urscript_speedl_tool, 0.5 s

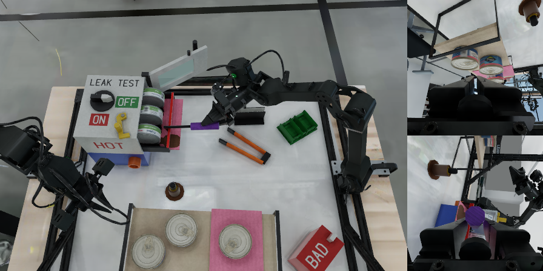R 1 852 446, -80 21 -56, -15 -98 -16, 22. L -236 767 172, 60 71 -36, 49 2 87, 0. Camera 1034, -1 90 43, 100 1 0

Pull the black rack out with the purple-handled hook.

speedl(in_tool([0.031, -0.007, -0.041, 0.00, 0.00, 0.00]), a=5) # right
rq_move(255) # right
speedl(in_tool([0.000, 0.000, 0.000, 0.00, 0.00, 0.00]), a=5) # left
rq_move(255) # left
